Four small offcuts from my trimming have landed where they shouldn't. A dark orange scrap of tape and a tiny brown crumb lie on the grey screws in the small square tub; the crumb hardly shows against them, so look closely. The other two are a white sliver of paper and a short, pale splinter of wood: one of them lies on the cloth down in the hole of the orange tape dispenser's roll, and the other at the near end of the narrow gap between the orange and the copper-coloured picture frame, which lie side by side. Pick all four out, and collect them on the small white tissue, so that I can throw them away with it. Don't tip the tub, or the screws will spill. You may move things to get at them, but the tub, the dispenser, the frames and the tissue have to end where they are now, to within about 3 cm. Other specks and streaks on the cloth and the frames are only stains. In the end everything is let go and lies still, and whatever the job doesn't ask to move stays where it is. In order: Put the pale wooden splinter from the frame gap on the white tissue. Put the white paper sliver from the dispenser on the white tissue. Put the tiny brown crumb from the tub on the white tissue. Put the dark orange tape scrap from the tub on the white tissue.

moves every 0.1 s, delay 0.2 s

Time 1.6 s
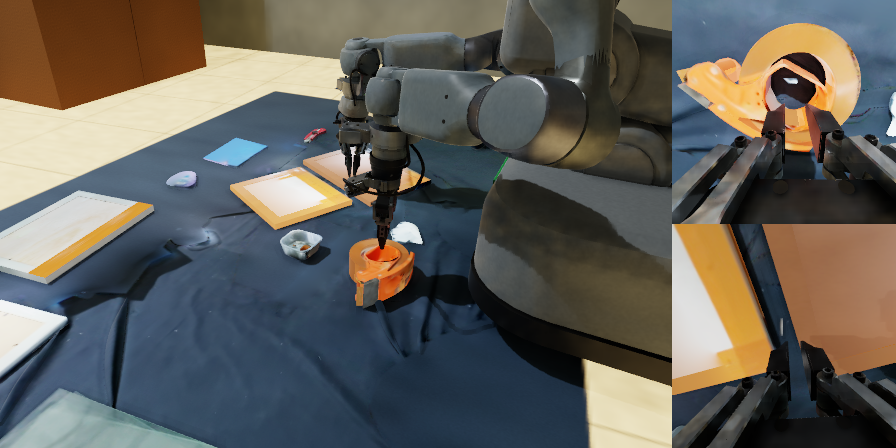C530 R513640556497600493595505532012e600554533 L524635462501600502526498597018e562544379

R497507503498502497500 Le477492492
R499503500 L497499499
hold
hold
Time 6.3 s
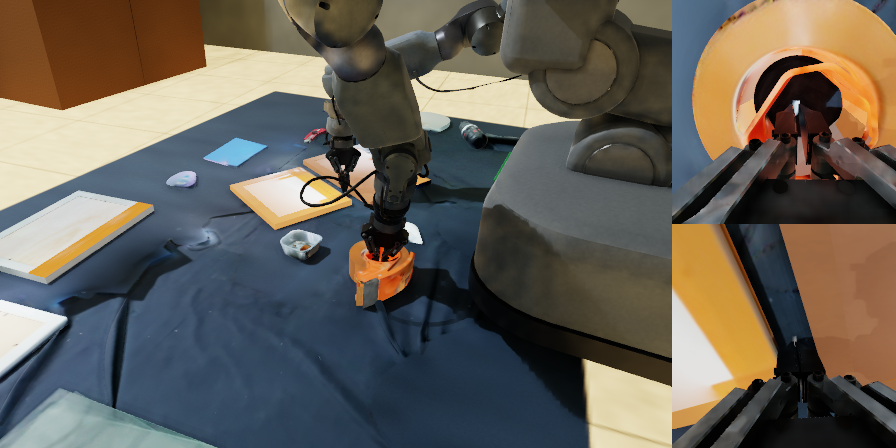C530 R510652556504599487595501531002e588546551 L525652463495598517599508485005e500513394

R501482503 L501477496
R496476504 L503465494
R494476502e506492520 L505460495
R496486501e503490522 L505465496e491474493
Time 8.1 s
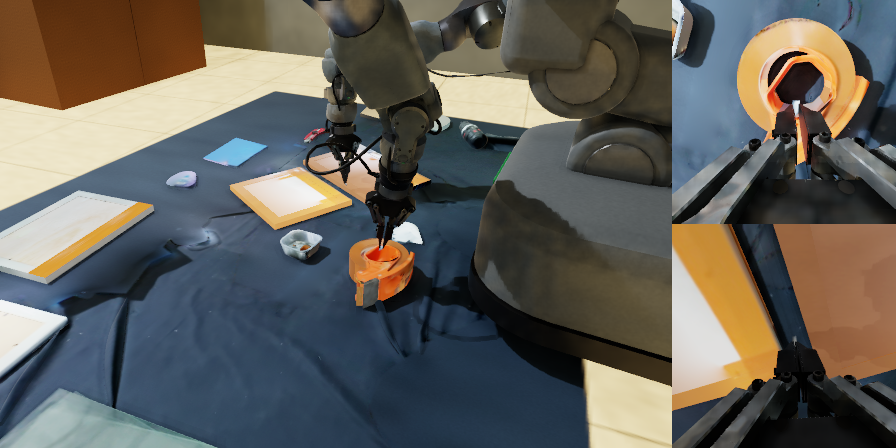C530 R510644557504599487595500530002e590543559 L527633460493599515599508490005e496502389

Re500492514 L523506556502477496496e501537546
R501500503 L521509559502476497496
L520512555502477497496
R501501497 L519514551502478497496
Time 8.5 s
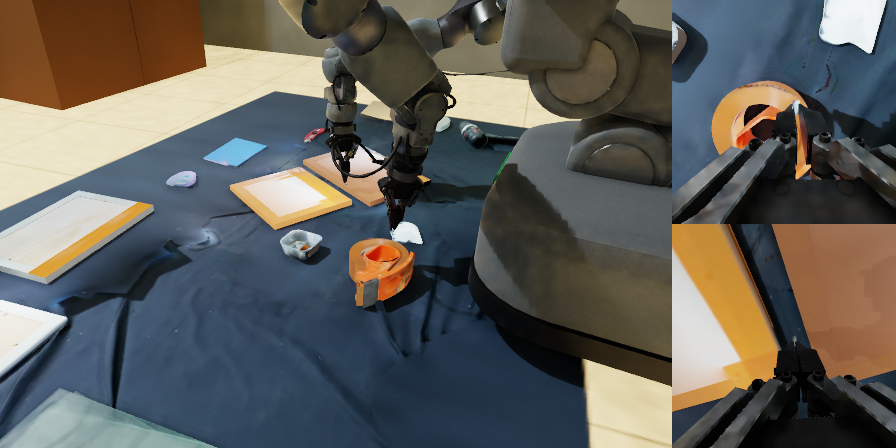C530 R510644558504599487595500530002e590541561 L534633479493599515598503520005e498513401

R502501498e500493511 L512521537501480497496
Re499492513 L510526526501483497496
R500499504 L503527511500489499496
L501524504500495499496
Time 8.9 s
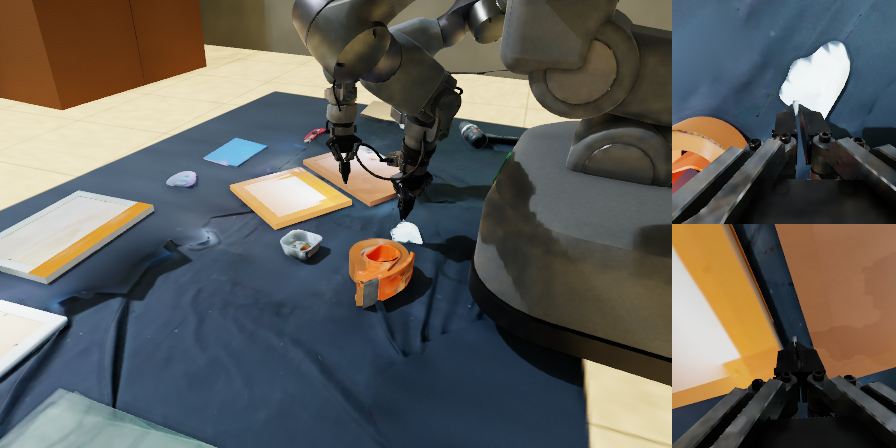C530 R510644557504599486595500530002e590541562 L540640498494599515588498548005e505528414

L498516500
L498509499
L500503501500500500514
Re499494509 L501501500500500500511
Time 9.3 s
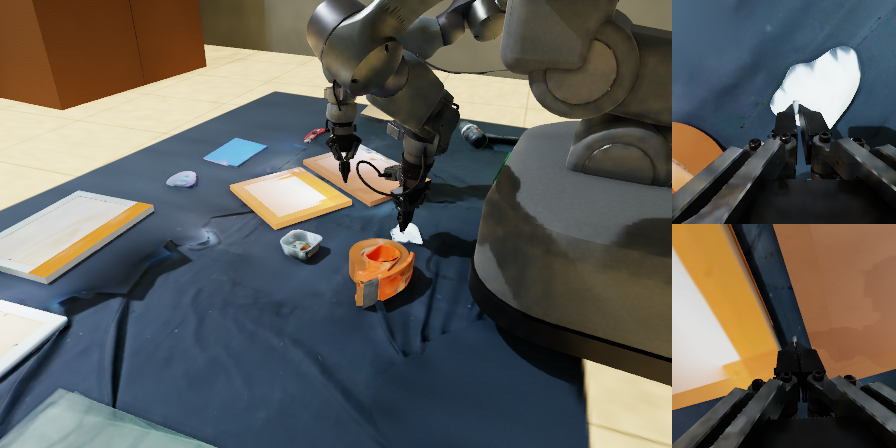C530 R510644557504599487595500531002e589540564 L540648499494599515584497554005e509532417

Re499493509 L501499500500500500509
R500500502 L501498500
R507500490500498500498 L496489499
R515500480500497500498 L491481497499498499500
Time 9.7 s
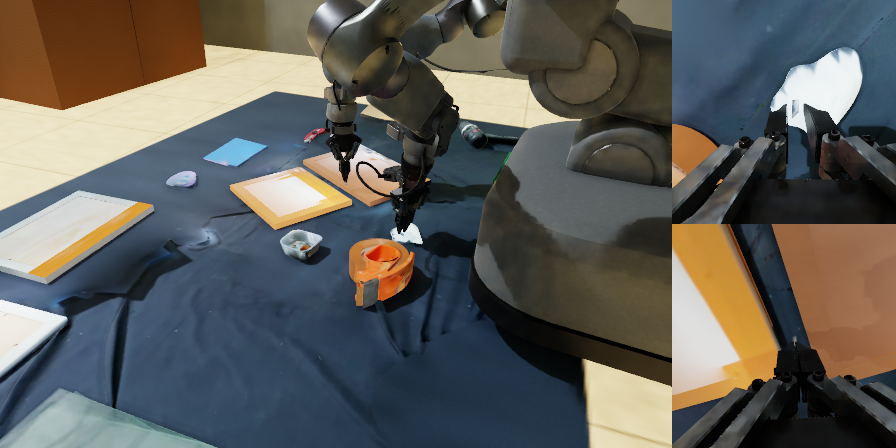C530 R510644557504599487595500530002e590538566 L540648499493599515584498554015e508532417

R528500466500494500498 L470482493499494499527
R537500457499492500498 L455487490498492498527
R543500447499490500498 L440493484497490498519
R545499444499490499498 L435497486497489497505e489483483
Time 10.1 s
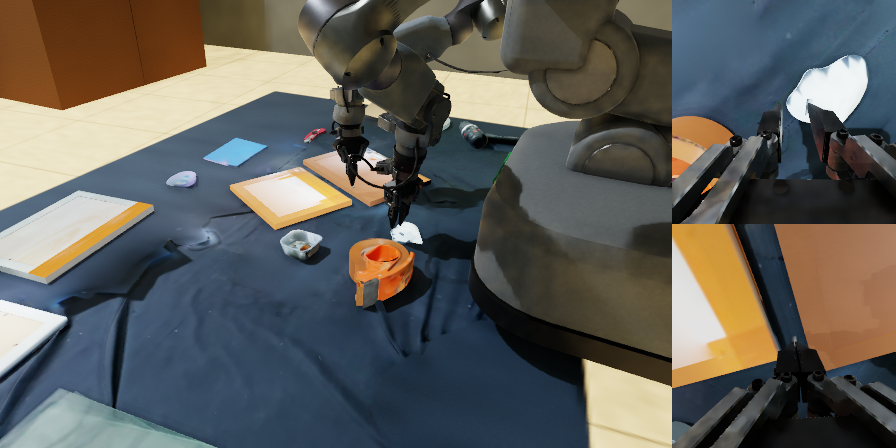C530 R517643549504599488594501535002e596540566 L534643497495599512581497558030e506528413

R546499442499490499498 L433499483497489497500
R545499444499490500498 L433499483497489498500
R542501449498491499498 L441499484497490499500
R539502453498492499498e511501500 L447499486497491499500
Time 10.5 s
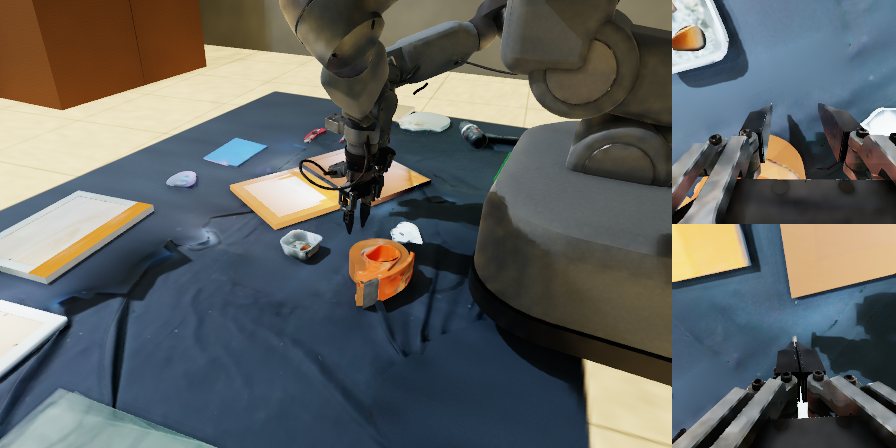C530 R532642530505599489588501547002e607543565 L510642490499600507572496569041e501522407

R530508465499494499498e505500501 L459500489498493498500e489485505
R526513472499494499498 L464500490498493499500e488484507
R517516484500497499498 L473500491498496500500
R511516490 L482500495499498500500
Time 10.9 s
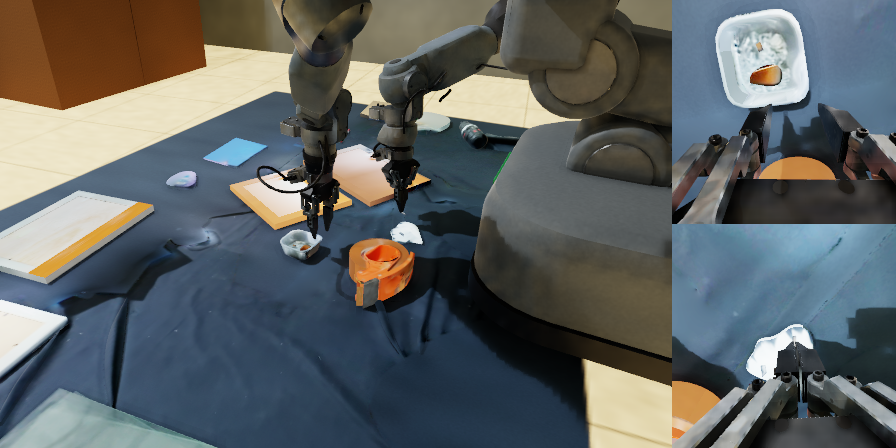C530 R543644515506599489583501555002e612545564 L491642485502600504563496577041e498517407

R507510496 L492500498
R506505497 L497500499e496495504
R506503497 Le496495503
R505502497
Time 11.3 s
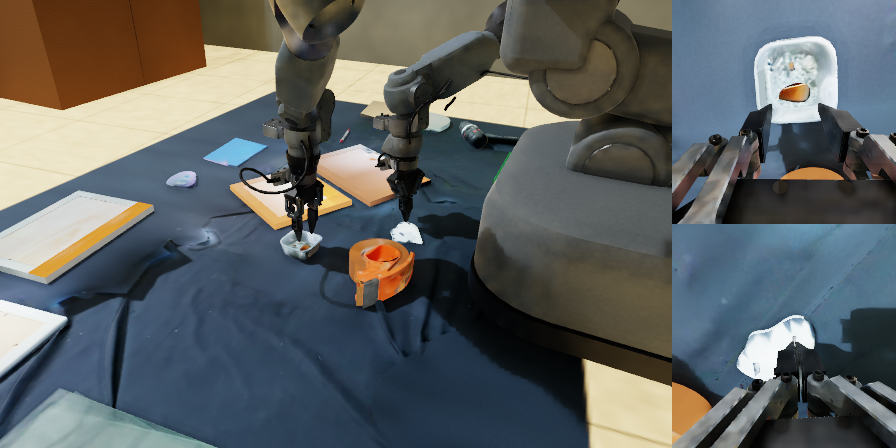C530 R545648512506599489582501557002e612546562 L485642483502600502561497579041e496514408

R505502497
R506502497
R504501498
R502501500
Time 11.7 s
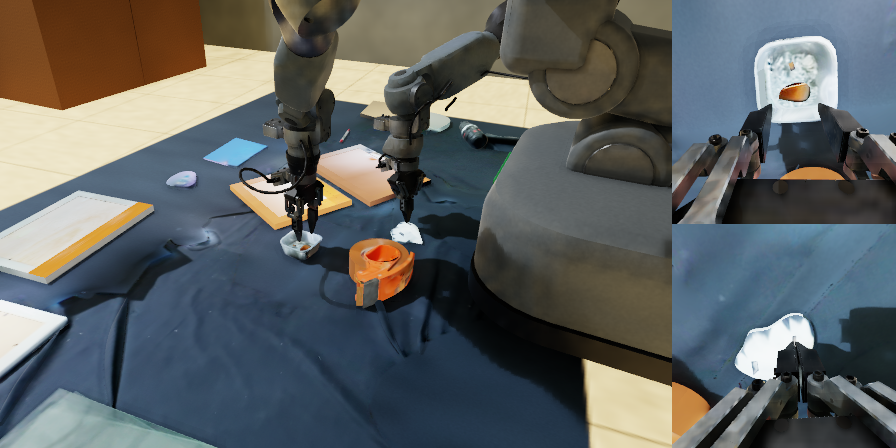C530 R546648512507599489582501557002e612546562 L485642483502600502561497579041e495513409

hold
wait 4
R498500501 L500507501500502500500
R496500501 L499514502500504500500
R496499500500500500514 L499517499499503500500
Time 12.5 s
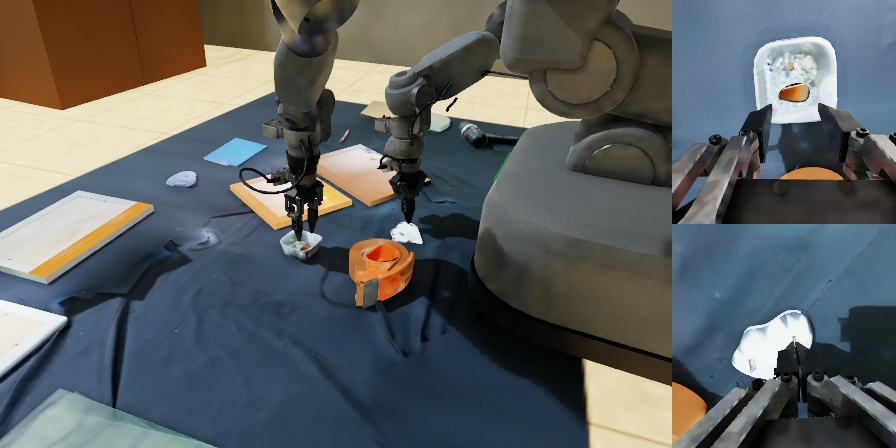C530 R547648511507599489582500557002e612545562 L485642484502600503561497579041e495513409

R498499498499500500511 L499516496e497498514
R499498499499500500508 L499512497e495494514
R499498500e494496506 L497508497
R499488503e495493511 L497505498
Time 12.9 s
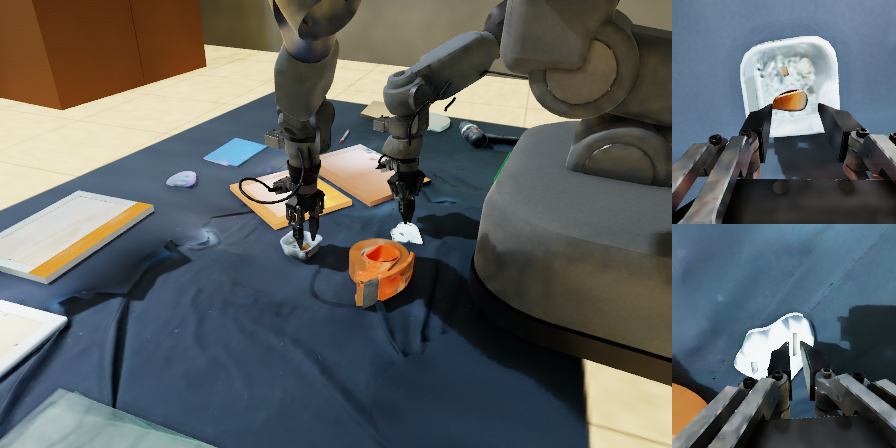C530 R546648512507599488582501557012e611545563 L485648484502600503563497577041e495514413

R499479506 L499505498
R500473520 L499503499e495494508
R501472533 L499502499e494491509
R501476550 L499501498500501500460
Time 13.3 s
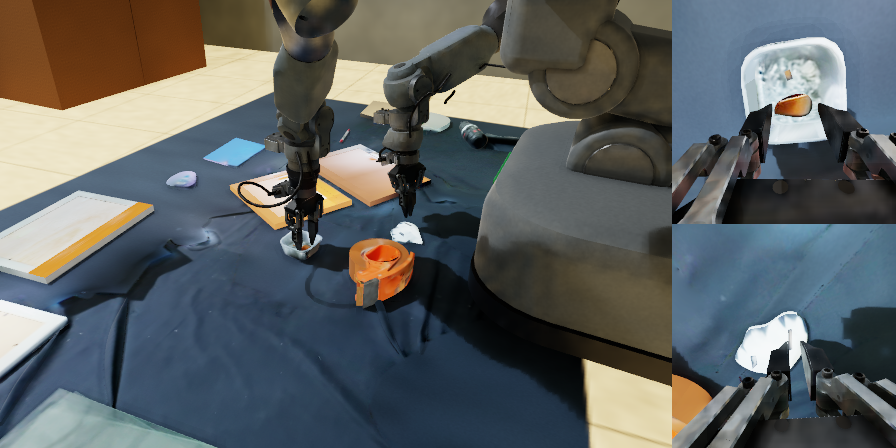C530 R547643514508599488582500557012e612542567 L485650484502600502563497577041e494513416

R501479555 L499501498500500500460
R501482556e512473530 L499501497499500500469
R500483550e509474526 L499501497499500500469e496493507
R501486542 L499501497499500500469e495491508
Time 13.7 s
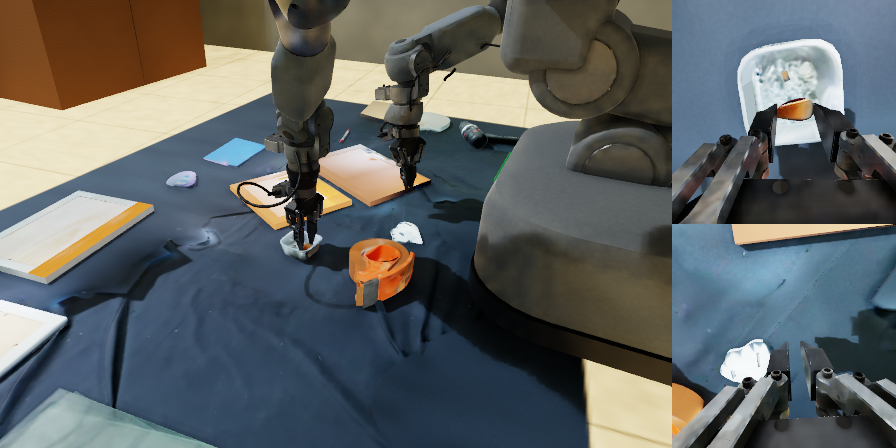C530 R548634533508599488582500557012e617534578 L485650485502600503564496577032e493511418

R501488537 L499501497
R500490528 L499491497
R499492523 L499481497
R500496511 L501475503
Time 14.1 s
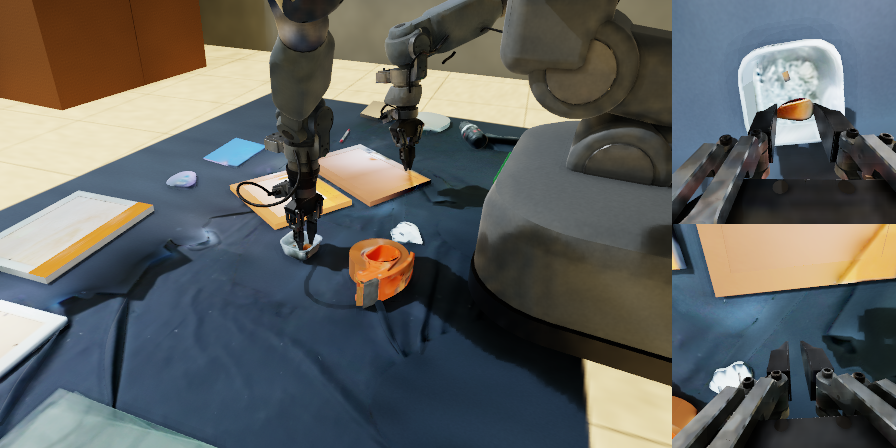C530 R549629550508599488582501557012e621526586 L485650484502600502564497577032e491509419

R499499505 L503474508
Re495495504 L503484507e493484502
Re495495504 L502493505e495489506
L502498504
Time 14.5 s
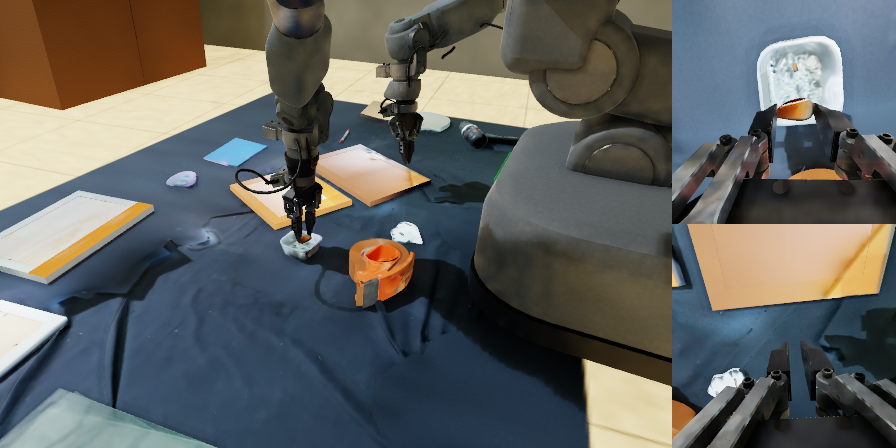C530 R549628554507599488582501557012e622523588 L484642483502600501563498577032e490505416

L503499504
L502498505
L502498504
L501498503
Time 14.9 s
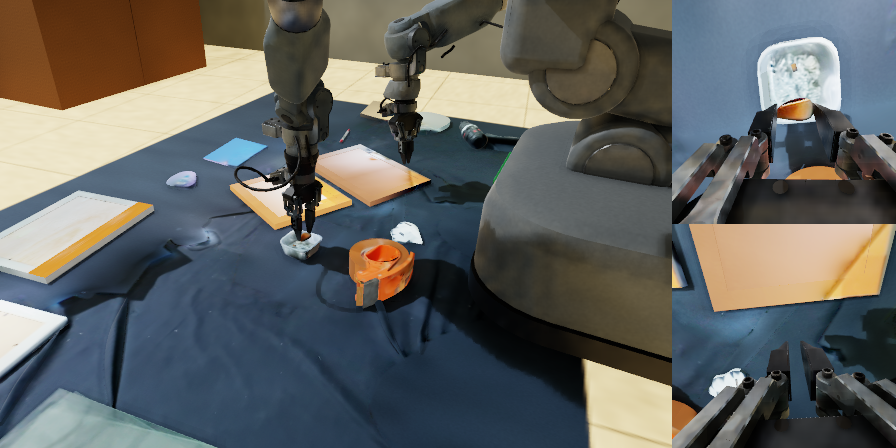C530 R549628554507599488582501557012e622522589 L484641483502600501564498577032e489503417

L501499502
hold
hold
hold
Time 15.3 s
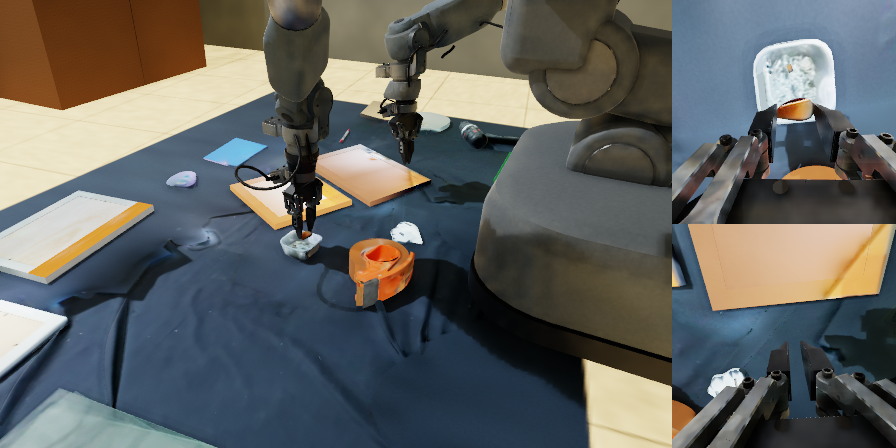C530 R549628554507599488582501557012e621522589 L484641484502600502564497577032e489503417

hold
L511500504500495500490
L521500508500490500490
L540501515501484500490
L549501518501479500490
L562501521500476498490
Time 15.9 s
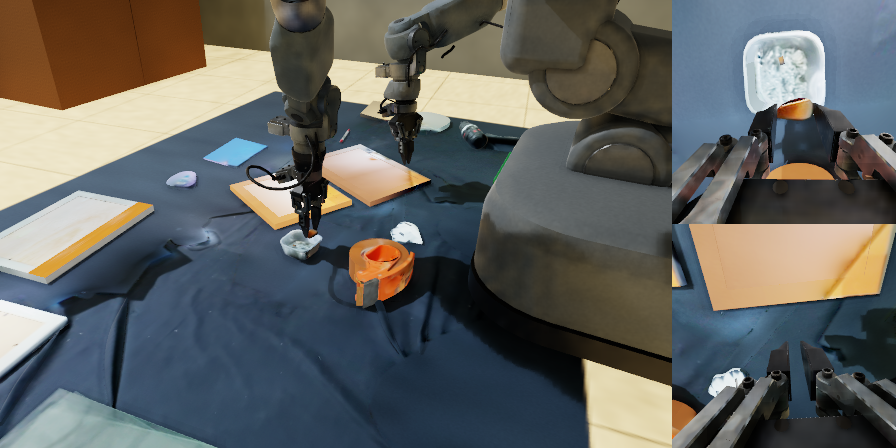C530 R549628554507599488582501557012e621522589 L489641485501600502554498584032e490505418

L563500523500474498490
L564500524501473499490e523538503
L564500522501473499490e528542502
L563501521501475498490
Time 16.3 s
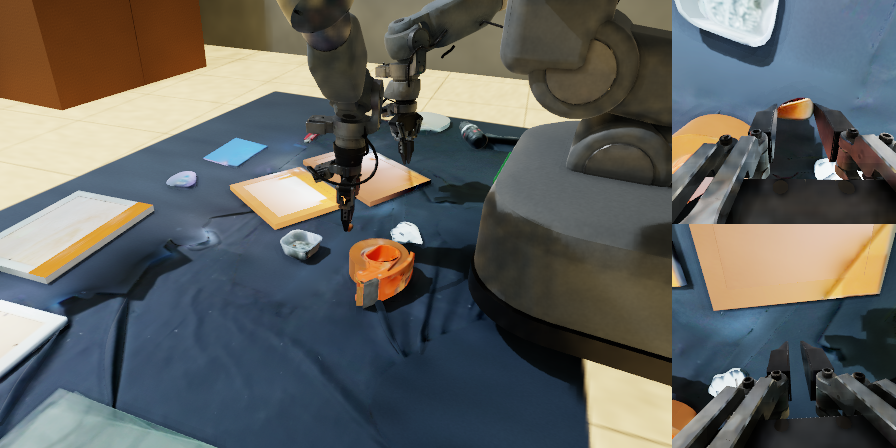C530 R549628554507599488582501557012e621522589 L510641493499600502520498598032e495515420

L558500522501477498490
L547505517500480499490
L540510513500482499490e534533503
L524516506500489499490e531529497
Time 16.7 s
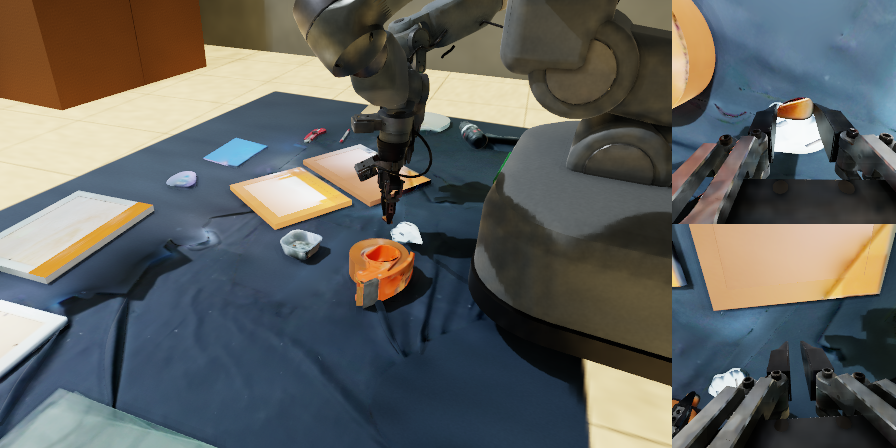C530 R549628554507599488582501557012e621522589 L532641501499600503484497599032e505529423

L515520502500494498490
L503515500
L500509500
L499504499500500500514e510508495
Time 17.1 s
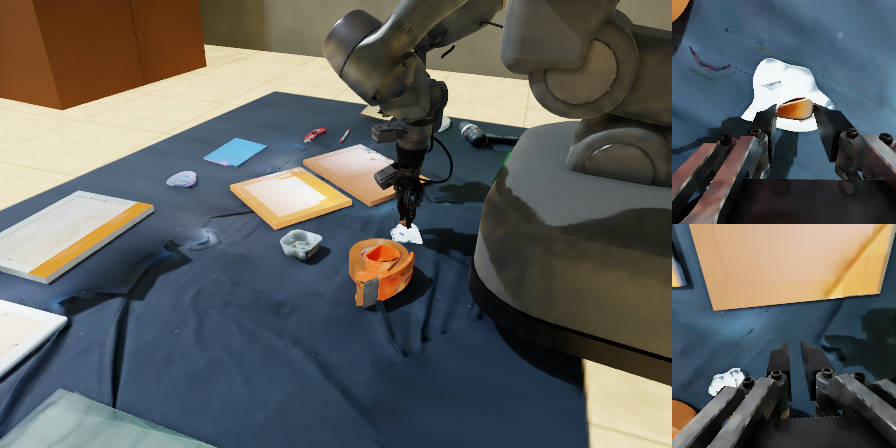C530 R549628554507599488582501557012e621522589 L541647504499600503470497595032e515538424

L499501500500500500511e511508493
L502500498500499499510
hold
L499499499
